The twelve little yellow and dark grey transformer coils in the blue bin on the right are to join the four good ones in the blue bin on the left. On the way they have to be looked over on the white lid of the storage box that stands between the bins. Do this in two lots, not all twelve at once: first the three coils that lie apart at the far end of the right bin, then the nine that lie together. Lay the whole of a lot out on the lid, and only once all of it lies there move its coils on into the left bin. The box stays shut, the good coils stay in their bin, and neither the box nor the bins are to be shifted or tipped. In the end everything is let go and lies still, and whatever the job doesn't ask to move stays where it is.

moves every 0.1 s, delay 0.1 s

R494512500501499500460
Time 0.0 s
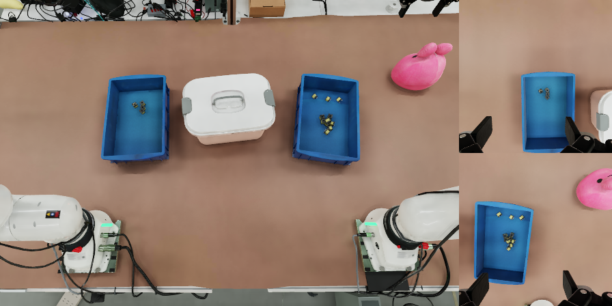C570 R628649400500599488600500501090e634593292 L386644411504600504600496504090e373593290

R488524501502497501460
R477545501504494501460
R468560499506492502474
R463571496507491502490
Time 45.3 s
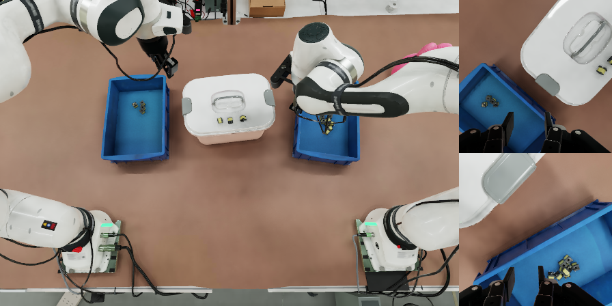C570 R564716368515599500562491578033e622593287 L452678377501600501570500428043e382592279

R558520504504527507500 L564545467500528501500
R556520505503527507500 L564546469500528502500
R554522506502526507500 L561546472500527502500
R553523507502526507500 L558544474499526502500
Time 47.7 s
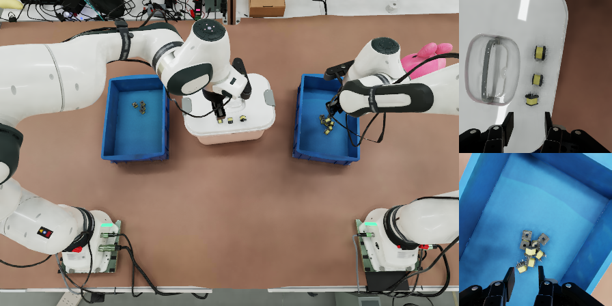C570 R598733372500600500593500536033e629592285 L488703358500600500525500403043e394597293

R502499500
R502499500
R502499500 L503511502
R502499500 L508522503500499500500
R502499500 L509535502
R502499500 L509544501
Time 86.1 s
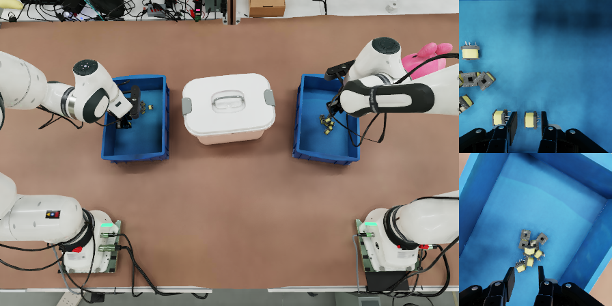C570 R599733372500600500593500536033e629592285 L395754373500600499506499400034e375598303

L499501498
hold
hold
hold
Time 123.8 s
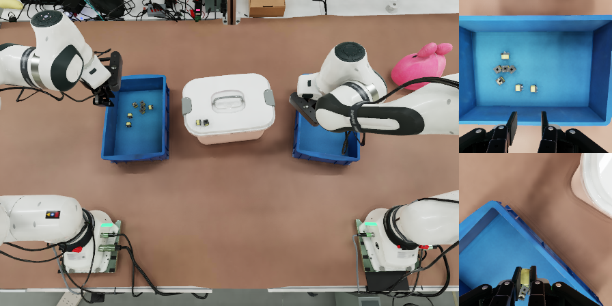C570 R567720361501600503439499579016e625591276 L395709373500600499506499400034e376590266

R417464495497516501490
R413471497496516501490
R412477500496516500490
R410483503496515500490
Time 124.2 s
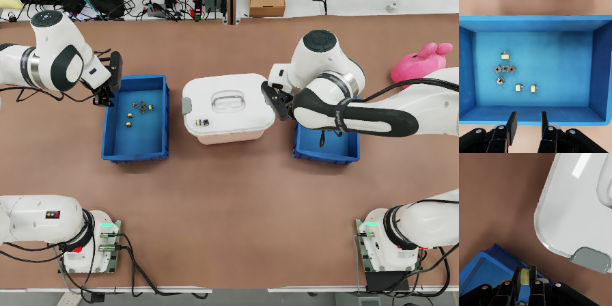C570 R543707358499600503454497589016e622592278 L395709373500600499506499400034e376590266

R408488504496515499490
R406494505496515499490
R404499505496515499490
R405509505496515500490
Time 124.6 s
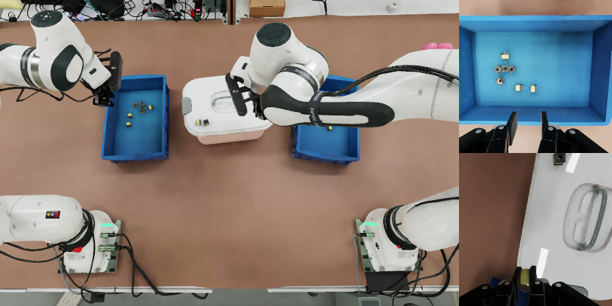C570 R517701356500600503469497595016e614597291 L395709373500600499506499400034e376590266

R407517506496515500490
R423530507496514499490
R438540510497512499490
R460542512497508499490
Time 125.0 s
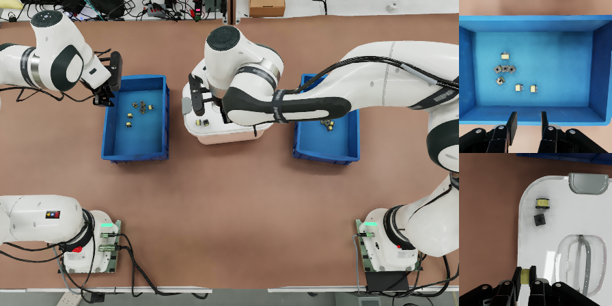C570 R492704353499600502484498599016e600607304 L395709373500600499506499400034e376590266

R477540513498504499490
R490529512
R495518512
R496511511
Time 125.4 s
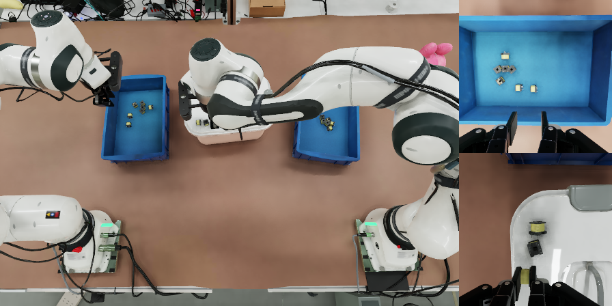C570 R485715354500600499489501599016e592616309 L395709373500600499506499400034e376590266

R496509510
R496509509
R497510509
R497510509
R497510509
R497510508
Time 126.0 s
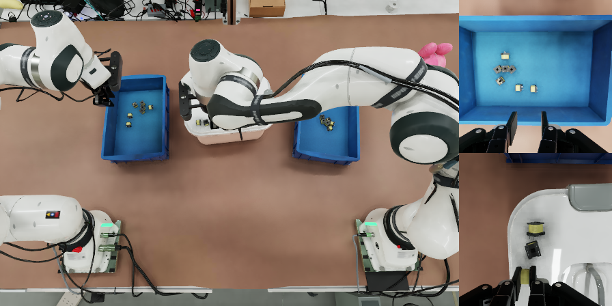C570 R485716354500600499489501599016e592617310 L395709373500600499506499400034e376590266

R497509508
R497508508
R497508508
R497508508501500500517
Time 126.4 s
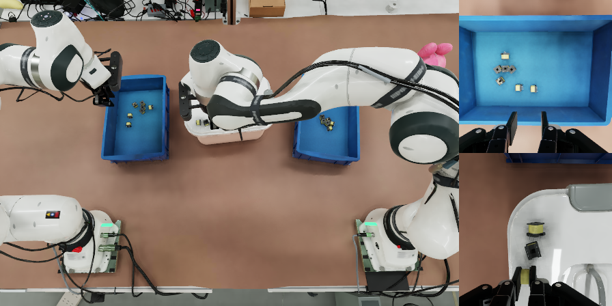C570 R485716355500600499489501599016e592617310 L395709373500600499506499400034e376590266

R497507507501500500517
R497505505500500500517
R497502503500500500508
R498500502
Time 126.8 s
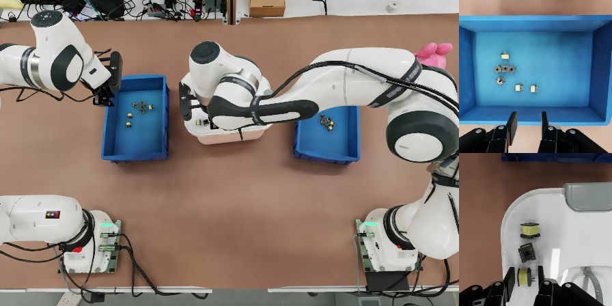C570 R484718356500600500489500599033e591618311 L395709373500600499506499400034e376590266

hold
R501498499
R502498499
R503499499
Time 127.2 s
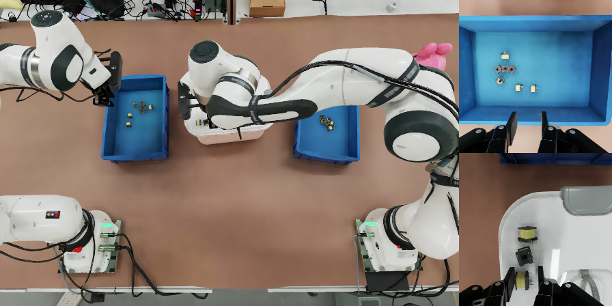C570 R483718357500600500489500599032e591619311 L395709373500600499506499400034e376590266

R503499499
R503499499
R503499499
R503499499
R503499499
R503499500
R502499500
R502499500
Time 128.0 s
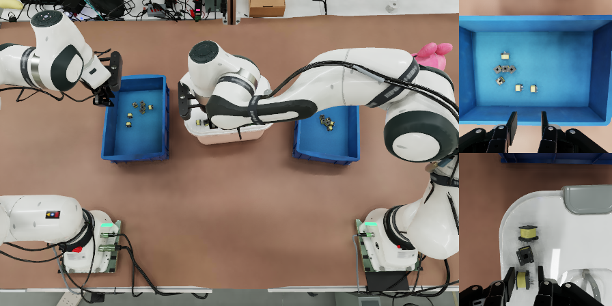C570 R484718357500600500489500599032e591618311 L395709373500600499506499400034e376590266

R501499500
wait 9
R504486500500501500500
R507471501500503500500
R525457505500511500500
R542449508499518501500
R563460510498524502500
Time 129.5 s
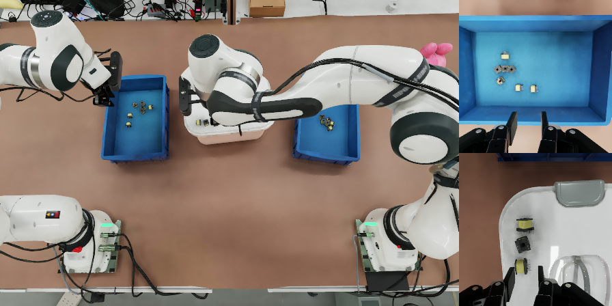C570 R487711358501600502494498600032e594615309 L395709373500600499506499400034e376590266

R580475510497527502500
R591495510497528501500
R592508509498529502500
R588518508499529503500
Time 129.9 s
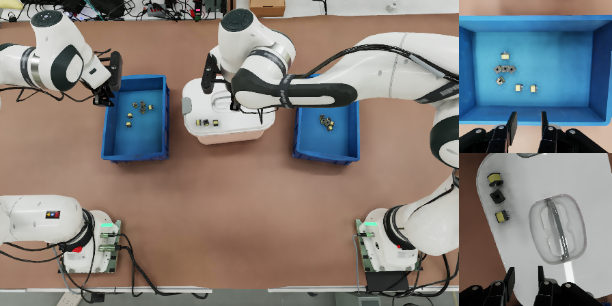C570 R508702364503600501519499598032e605604303 L395709373500600499506499400034e376590266

R585522507500529503500
R582525507500529504500
R580525507500529504500
R578527508500529504500
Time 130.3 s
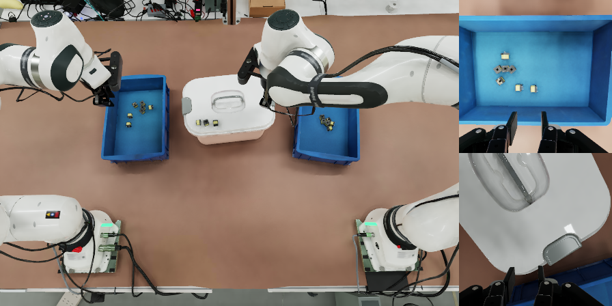C570 R538709370504600500549498587032e616597294 L395709373500600499506499400034e376590266

R577528509500529504500
R575530510501529504500
R573532511501530504500
R571533511501530504500
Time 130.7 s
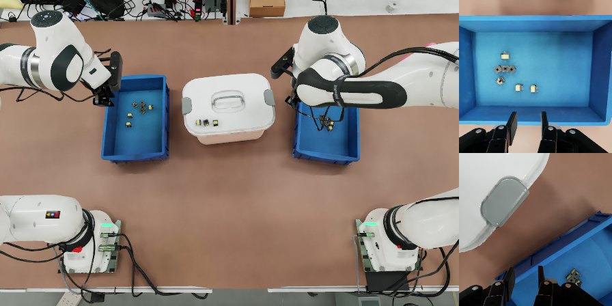C570 R560717374504600499569498573032e622594290 L395709373500600499506499400034e376590266

R570534511501529504500
R565535511502528504500
R561535511502527504500
R547531509502522504500
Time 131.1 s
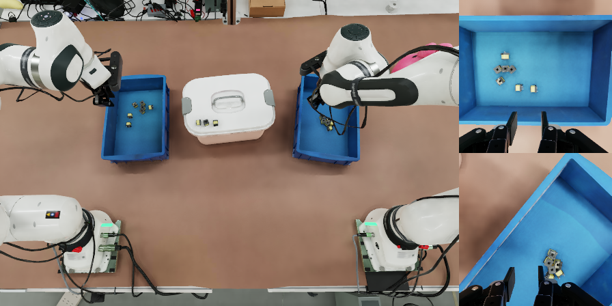C570 R583728378504600499586497551032e625594290 L395709373500600499506499400034e376590266

R534529508501517504500
R515521507501511504500
R502514506501507504500
R494509505501504503500
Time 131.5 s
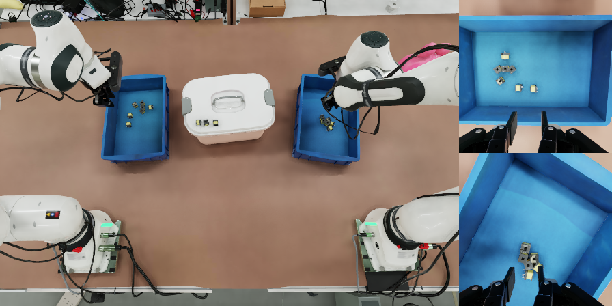C570 R596735379503600499593498537032e627594292 L395709373500600499506499400034e376590266

R492506505501503503500
R492505505501503503500
R492505505501502503500
R493505503500502503500
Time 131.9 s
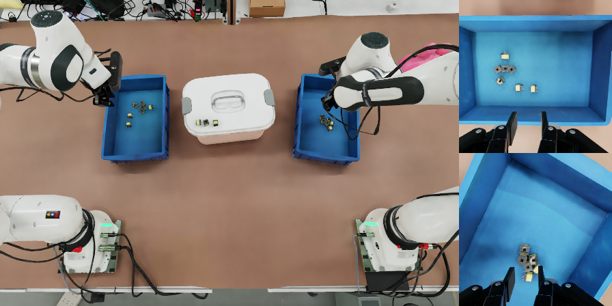C570 R596735379502600500593498536032e627594293 L395709373500600499506499400034e376590266

R495504502
R497502501
R499500502
R500499503
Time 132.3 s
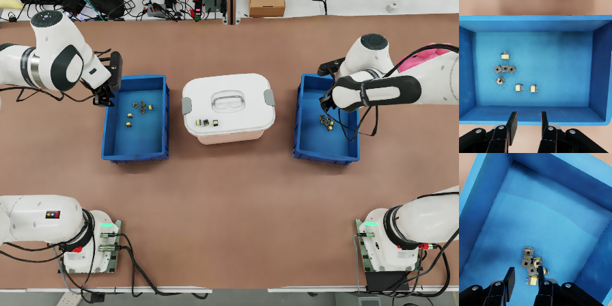C570 R595737379500600500594500534032e627595294 L395709373500600499506499400034e376590266

R500498503
R500499502
hold
hold
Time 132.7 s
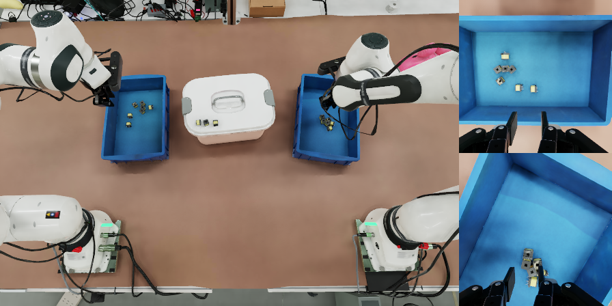C570 R595736380500600500594500533032e627595294 L395709373500600499506499400034e376590266

hold
hold
hold
hold
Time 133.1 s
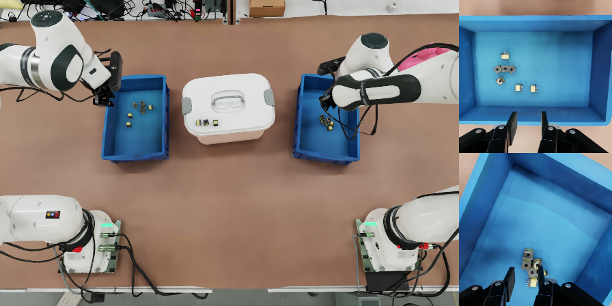C570 R595737380500600500594500534032e627595295 L395709373500600499506499400034e376590266

R499510501500501500500
R497520504500502500500
R497532504500503500500
R497540505501504500500
R498539505501504499500
